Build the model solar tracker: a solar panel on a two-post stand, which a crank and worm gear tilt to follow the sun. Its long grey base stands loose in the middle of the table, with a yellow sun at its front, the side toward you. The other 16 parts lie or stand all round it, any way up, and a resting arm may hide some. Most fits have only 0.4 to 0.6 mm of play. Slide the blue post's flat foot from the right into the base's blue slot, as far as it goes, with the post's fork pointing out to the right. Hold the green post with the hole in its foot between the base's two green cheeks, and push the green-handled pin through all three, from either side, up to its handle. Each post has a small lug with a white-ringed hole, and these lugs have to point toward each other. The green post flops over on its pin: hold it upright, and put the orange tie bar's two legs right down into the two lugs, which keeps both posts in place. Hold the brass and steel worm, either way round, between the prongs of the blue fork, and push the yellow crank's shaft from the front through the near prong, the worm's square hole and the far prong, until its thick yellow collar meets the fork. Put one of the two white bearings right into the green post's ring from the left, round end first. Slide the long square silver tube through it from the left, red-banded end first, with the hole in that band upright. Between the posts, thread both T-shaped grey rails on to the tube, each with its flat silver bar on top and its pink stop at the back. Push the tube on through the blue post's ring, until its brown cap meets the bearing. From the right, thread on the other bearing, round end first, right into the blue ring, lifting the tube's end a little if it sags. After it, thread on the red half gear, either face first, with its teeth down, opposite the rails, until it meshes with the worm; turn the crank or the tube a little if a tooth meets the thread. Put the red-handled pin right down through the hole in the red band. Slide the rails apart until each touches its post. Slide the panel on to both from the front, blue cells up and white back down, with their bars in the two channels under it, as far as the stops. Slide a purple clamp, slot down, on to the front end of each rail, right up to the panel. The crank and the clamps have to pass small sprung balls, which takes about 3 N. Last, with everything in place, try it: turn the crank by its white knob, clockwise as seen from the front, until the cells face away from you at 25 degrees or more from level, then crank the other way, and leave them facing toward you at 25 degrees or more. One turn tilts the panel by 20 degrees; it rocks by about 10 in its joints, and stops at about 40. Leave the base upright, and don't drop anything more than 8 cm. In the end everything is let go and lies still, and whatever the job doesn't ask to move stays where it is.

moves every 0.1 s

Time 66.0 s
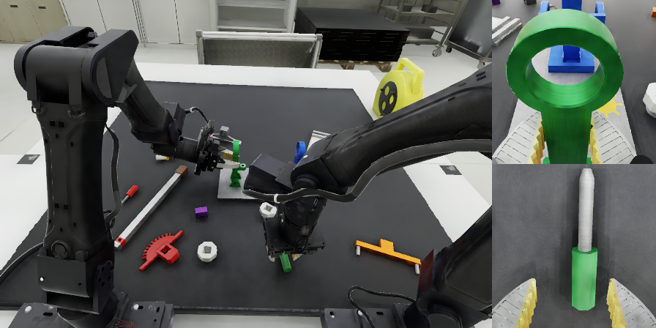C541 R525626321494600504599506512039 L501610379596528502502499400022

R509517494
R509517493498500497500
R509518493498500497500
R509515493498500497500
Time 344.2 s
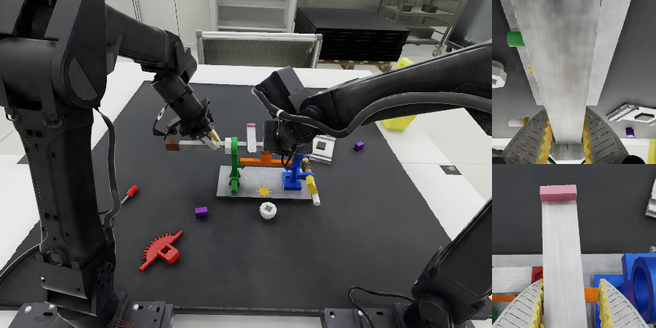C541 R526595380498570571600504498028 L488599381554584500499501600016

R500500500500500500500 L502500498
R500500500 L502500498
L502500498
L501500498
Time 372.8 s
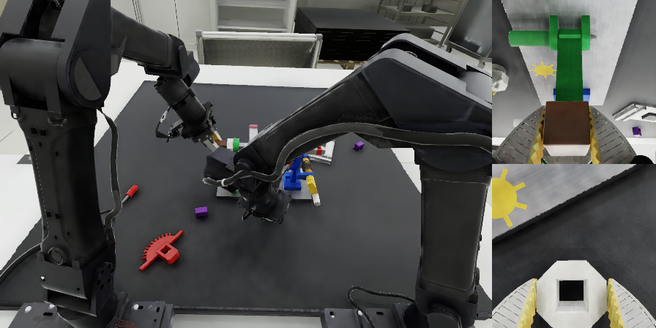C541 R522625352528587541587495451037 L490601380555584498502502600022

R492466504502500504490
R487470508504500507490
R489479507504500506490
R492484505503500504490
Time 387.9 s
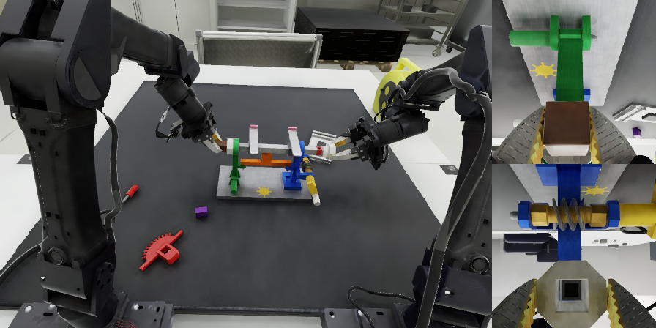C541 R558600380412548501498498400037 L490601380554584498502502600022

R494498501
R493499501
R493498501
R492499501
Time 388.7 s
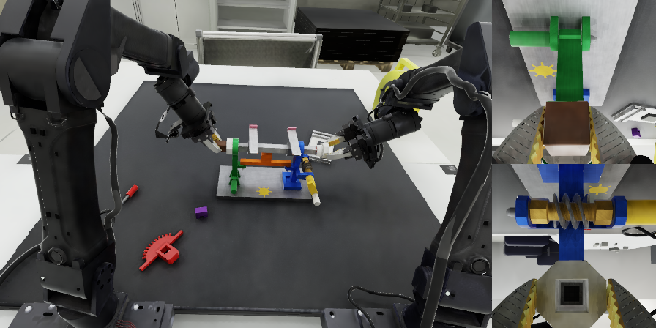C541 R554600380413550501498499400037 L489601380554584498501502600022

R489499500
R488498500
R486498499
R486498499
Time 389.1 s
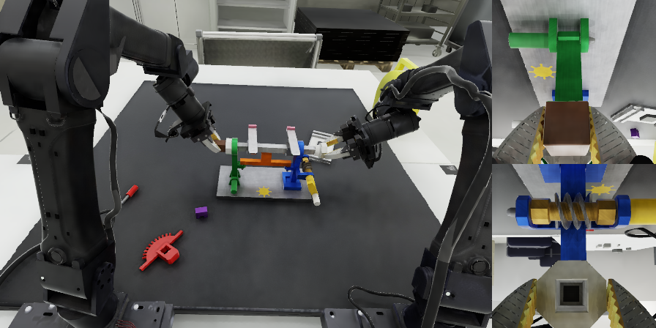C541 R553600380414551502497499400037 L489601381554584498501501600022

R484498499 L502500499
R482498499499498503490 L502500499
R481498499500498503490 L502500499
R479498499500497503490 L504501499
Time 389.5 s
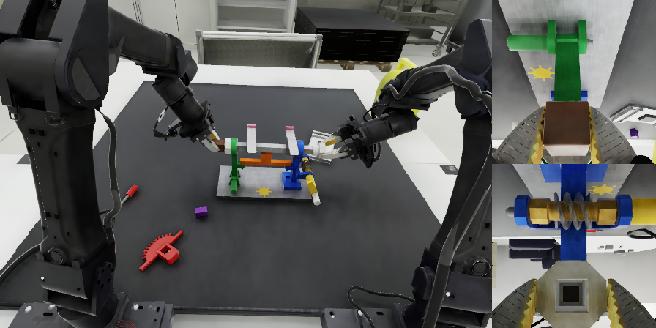C541 R552600380414551503495499400037 L488600381554584499501501600022

R500500500500500500490 L504501498
R500500500 L505501498
L506500498
L506500498
R499500500500500500514 L506500498
R499500500500500500510 L506500498
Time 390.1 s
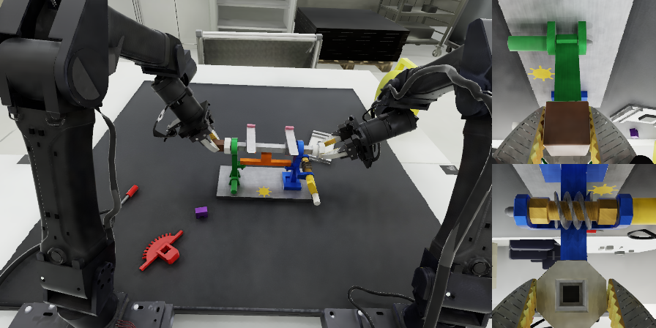C541 R552600380414552503496499400042 L489600380554584498502501600022

R503500500500499501508 L506501498
R508501500 L500501501
R511501502 L499501501
R511501505
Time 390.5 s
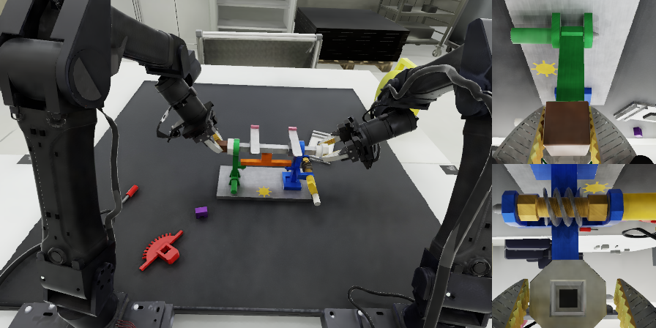C541 R552599379414551501498498400047 L490600380554584497502502600022

R514502507502500501500 L500501501500500499490
R516504507502500501500
R516506507 L501501501
R515507507501499501500
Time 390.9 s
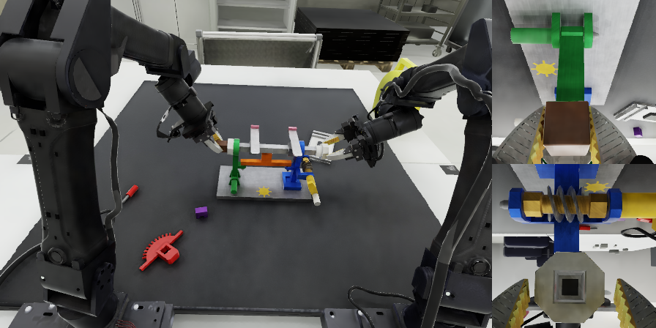C541 R554598379414551501498499400047 L490600380554584497502502600022

R512507507501499501477 L502502500499500498490
R510507507501500500477 L502502500
R509507506500501500488 L502502500
R509507506499501500488 L502502500
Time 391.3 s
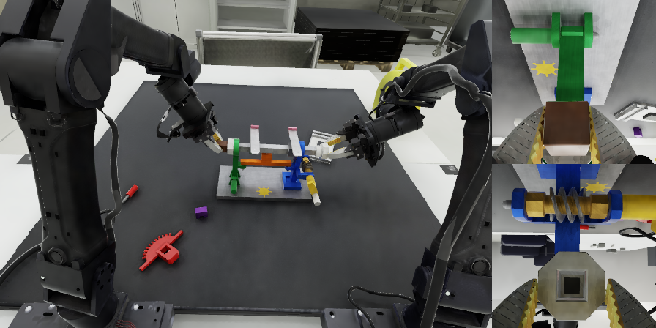C541 R555598379414550501500501400037 L490600380554584497502502600022

R508507506499501500488 L502502500
R509507506 L502502500
R508506505 L502502500
R506504503 L502502500
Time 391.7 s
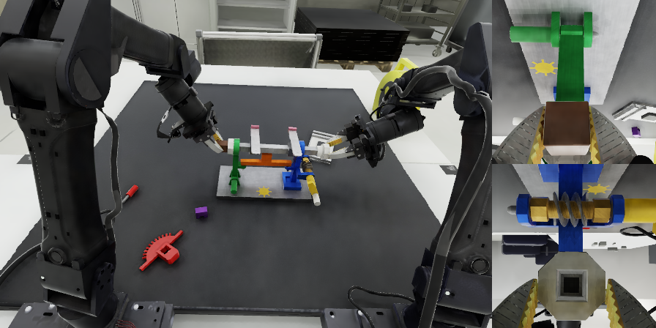C541 R556599380413550501499499400037 L491600380555584498501502600022

R504504502 L502502499
R503503502 L502502499
R503503501 L502502499
R503503501 L502502500
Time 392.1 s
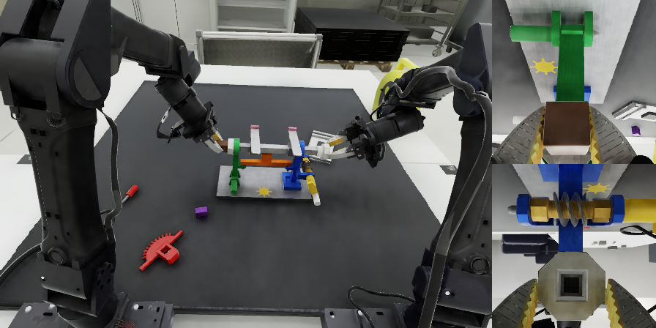C541 R556599380413549500499499400037 L491600380555583497501503600022

R503503501 L501502500
R503503501 L501502500
R503503501 L502501499
R503503501 L501502499
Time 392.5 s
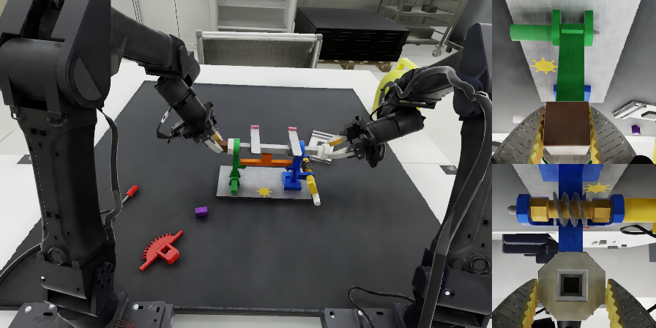C541 R556599380413549500499499400037 L491600380556583497501503600022

R500502501500500499508 L501502500
R497501501 L501502499
R494500500 L501502499
R493499500 L501502500
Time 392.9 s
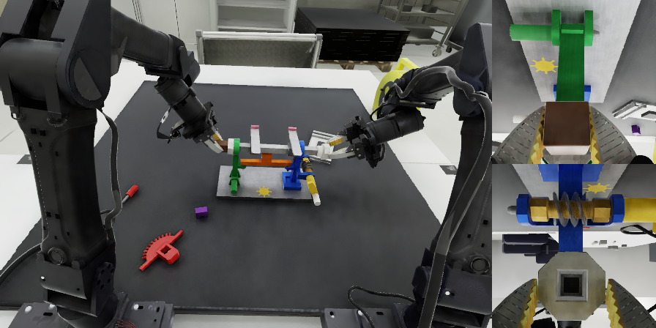C541 R556599380413549500499499400037 L491600380556583497501503600022

R490499500
R487498500 L501501500
R488497500 L501502499
R486497499 L502501499
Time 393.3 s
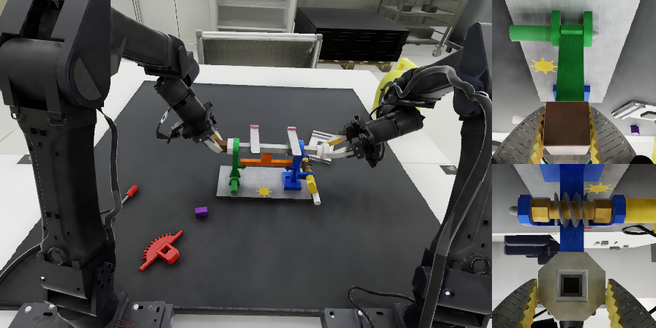C541 R556599380413550501498498400037 L490600380556583497500503600022

R483497499 L502501499
R482497499 L502501499
R479497499 L502501499
R500500500500500500500 L502501499
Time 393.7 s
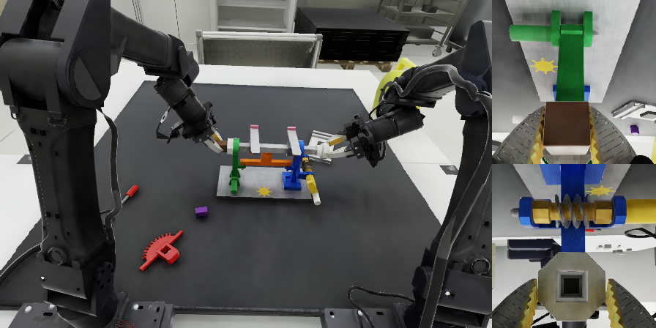C541 R556599381414551502496497400037 L490600380556583497500503600022

L502501499
L502501499
R496500501 L502501499
R496500501 L502501499
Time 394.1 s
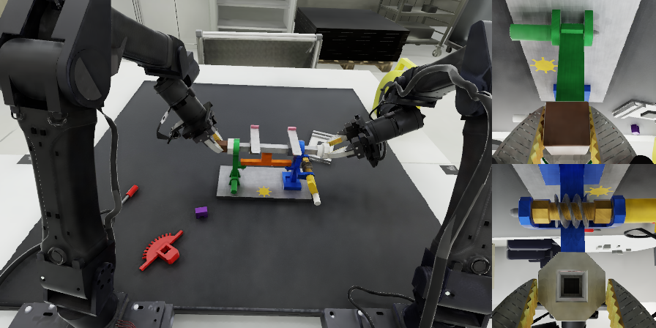C541 R556599380414551502497497400037 L490600380556583497500503600022

R496500501 L501501499
R496500501501499500514 L501501499
R496500501501499500509
R499500500
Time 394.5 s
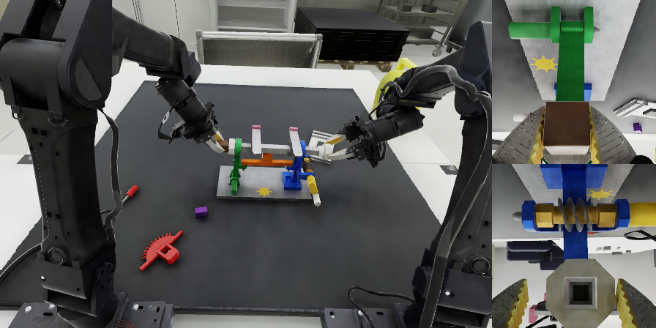C541 R556600381415552502497498400047 L491600380557582497502503600022

R501499499 L498501500
R503499500502499501500 L498501500
R506500500502499502500 L498501500
R509500500502499502500
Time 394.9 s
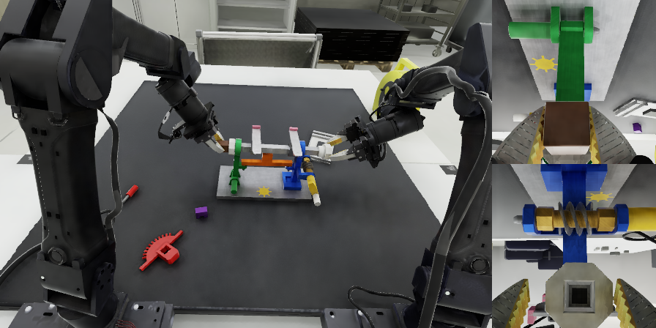C541 R557601381414551501498498400046 L491600380557582497502503600022

R507499500503499501500
R503497500503499501500
R499496499
R498496498
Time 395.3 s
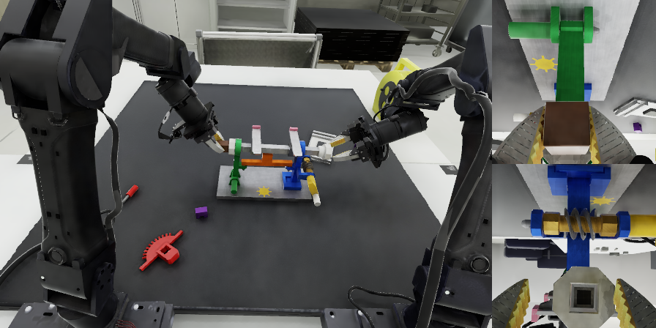C541 R559601381414551502498501400046 L491600380557582497502502600022

R498496498
R498497497
R498497498
R498497498
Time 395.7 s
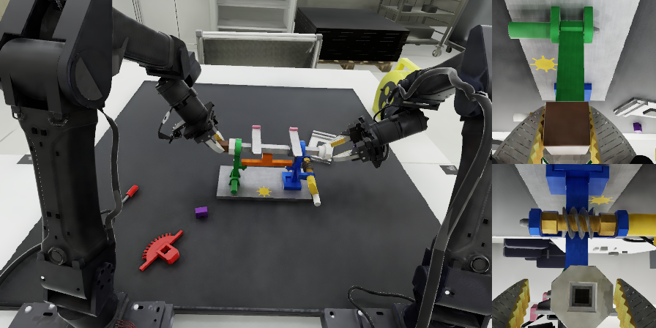C541 R559601381414551502499501400046 L491600380557582497502502600022

R499497499
R499498499
R499498500
R499498500
R499498500
R499498500
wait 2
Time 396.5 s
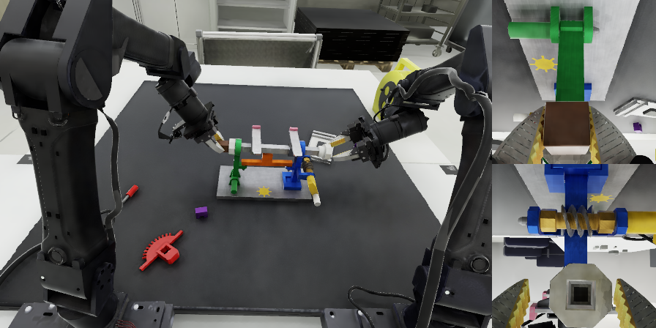C541 R559601381414551502499501400046 L491600380557582497502502600022

R499498499 L498500500
R500499498 L498499500501500499490
R500499496 L497499500
R500499495 L496499499
R500498495499500499478 L495499499
R500498495499500499478 L494499499
R500498496500500499489 L495499499
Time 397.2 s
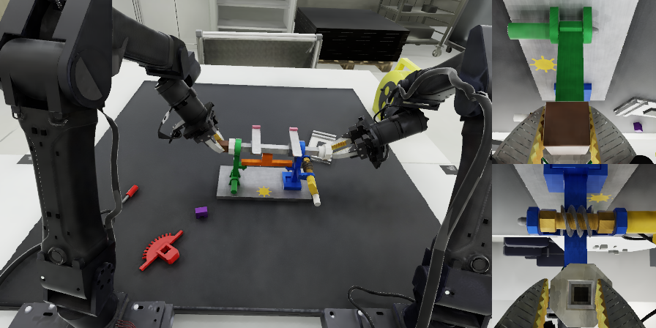C541 R559601381414550501499501400025 L491600380557582497502502600022

R500498496 L495499500
R500498496 L495499500
R501499497 L495499500
R501501498 L495499500
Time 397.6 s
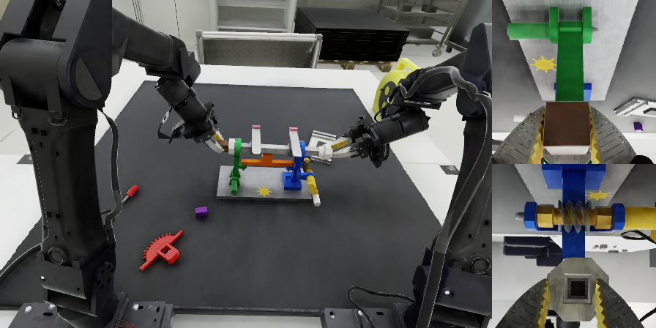C541 R559600380414550502499501400024 L491600380557582497503502600022

R501502498 L495499500
R501502499 L496499499
L498499498
L498499498
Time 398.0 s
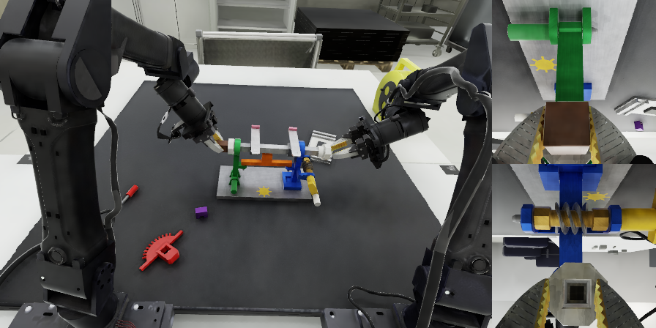C541 R559600380414551501499500400024 L491600380557582497503501600022

hold
hold
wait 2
R497499500
R494499500
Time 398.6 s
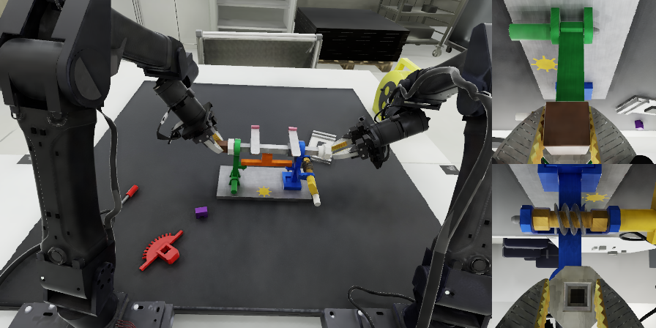C541 R559600380414551501499500400024 L491601380558582497503502600022

R492499499 L499499500501499501490
R490499500
R488499499
R487499499
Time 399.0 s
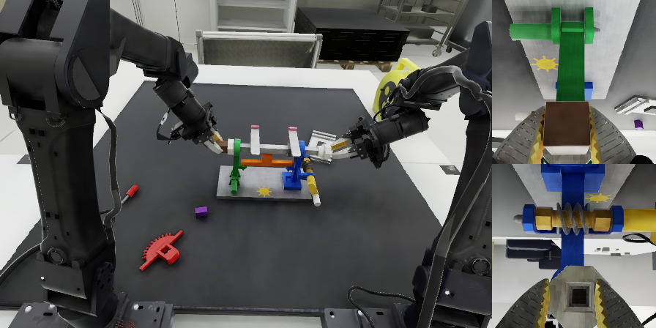C541 R558600380415552503497501400024 L491601380558581497503501600022

R486499499498499502500
R486499499
R487499499
R486498499
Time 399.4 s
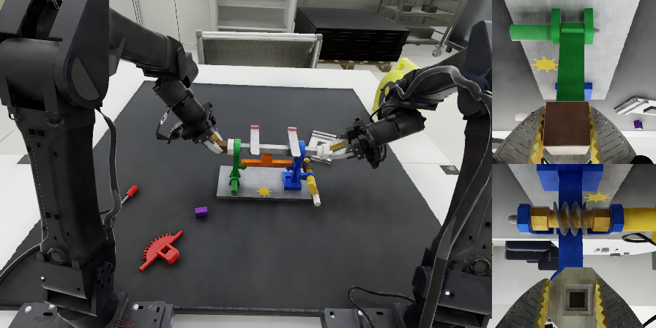C541 R556601379415552502498500400024 L490600380558582497503501600022

R484497500
R485497500
R485497500499499503500
R485497500499499503500
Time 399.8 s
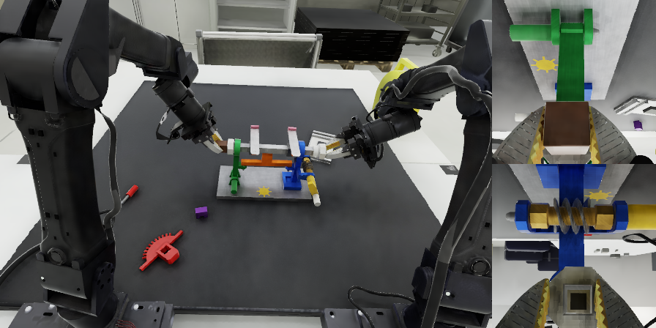C541 R554600380415552502498500400024 L490600380557582498503501600022

R486497500
R485497499
R485497500
R484497499
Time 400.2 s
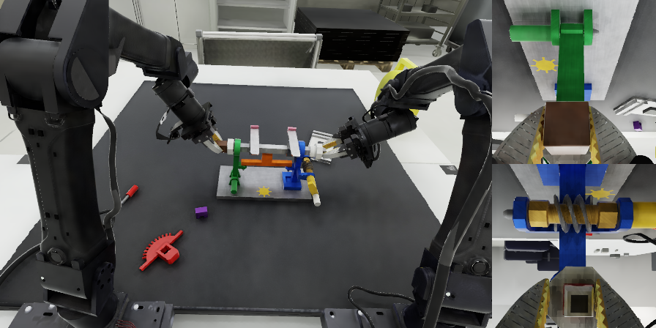C541 R552601380415552502498500400024 L490600380557582498502501600022

R484497499
R484497499
R484497499
R485497499
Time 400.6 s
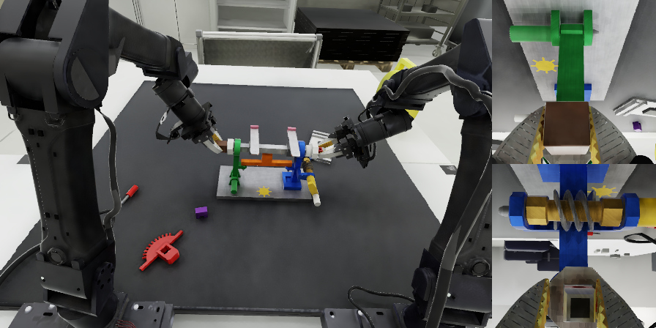C541 R550601380415552502498501400024 L490600380557582498502501600022

R485496498
R485496498
R484497498
R485497498499499503500
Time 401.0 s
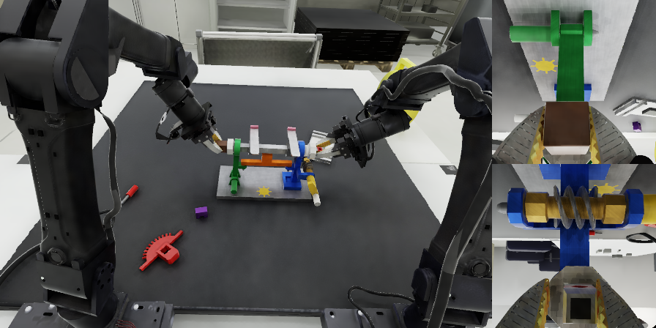C541 R548601380415553503497501400024 L490600380557582498502501600022

R486497498499498503500
R487497497499498503500
R487497497499498503500
R487497497499498503500
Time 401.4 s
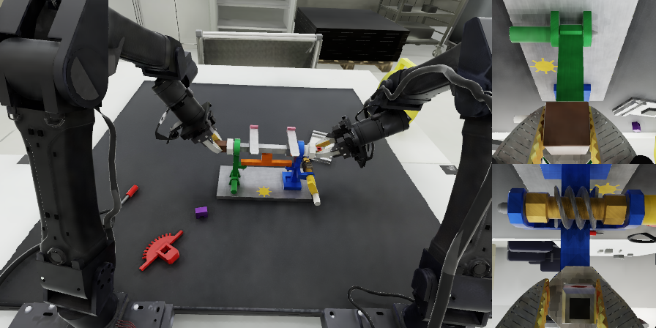C541 R548601381415553503496500400024 L490600380557582498502501600022

R487497497500498503500
R487497497500498503500
R488497497499498503500
R488497497499497503500
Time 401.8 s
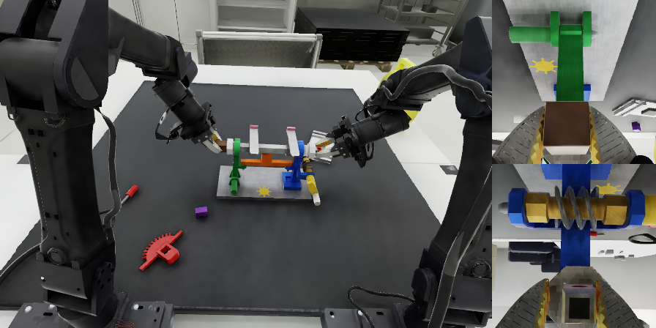C541 R548601381415553504496501400024 L490600380557582498502501600022

R488497497499497504500
R490496498500497503494
R492495500500497503494 L501500500500500499490
R493494500500497504500
R494494502501498504500
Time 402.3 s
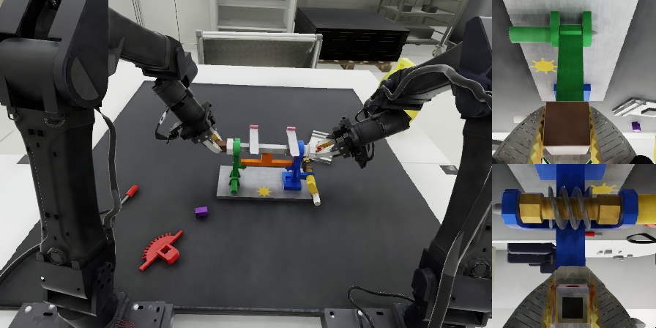C541 R548601380416553503496499400018 L490600380557582498502501600022

R492494503502498504500
R490495503501498504500
R489495503501498504500
R488495503501498504500
R486496502501498504500
R485496502501498504500
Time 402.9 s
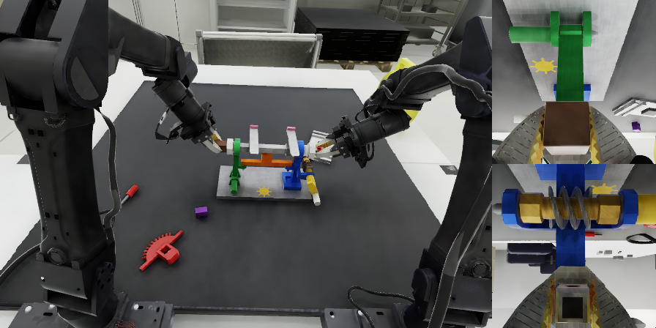C541 R548601380416554503496499400018 L490600380557582498502501600022

R485496501501498504500
R484496500500498504500
R484496500501497504500
R484496500501497505500
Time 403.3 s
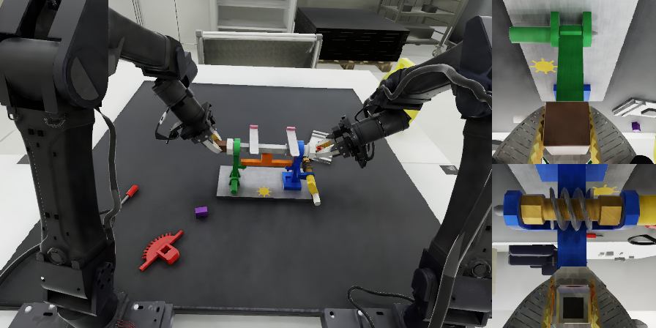C541 R548601380416554503496499400018 L490600380557582498502501600022

R484496500501497505500
R484496500501497505500
R484496500501497505500
R484496500501497505500
R484496500501497505500
R484496500501497505500
R488496500501497505500
R491497501501497504500
R494497501501498504500 L500500499500499499490
R495497501501498504500
R498497502501498503500
